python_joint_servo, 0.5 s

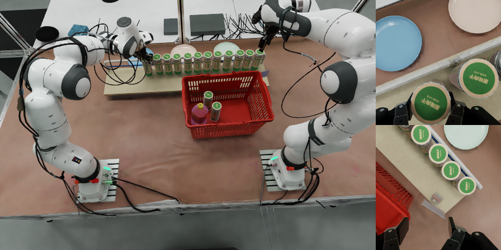R joints -8 -3 18 -111 0 109 -36, 539 -433 346, 0 0 -100, 71 -70 0, 66. L joints -26 23 3 -106 0 142 -3, 643 239 189, 25 -9 -97, -39 -92 -1, 54. Camera -293 11 1165, 44 -1 -90, -6 -100 -2
right.servo_j([-0.144, -0.054, 0.309, -1.939, 0.007, 1.904, -0.636])
right.gripper.move(0.066)
left.servo_j([-0.451, 0.402, 0.047, -1.846, 0.007, 2.486, -0.044])
left.gripper.move(0.054)

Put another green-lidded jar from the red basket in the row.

left.servo_j([-0.443, 0.416, 0.040, -1.809, -0.015, 2.457, -0.014])
left.gripper.move(0.014)
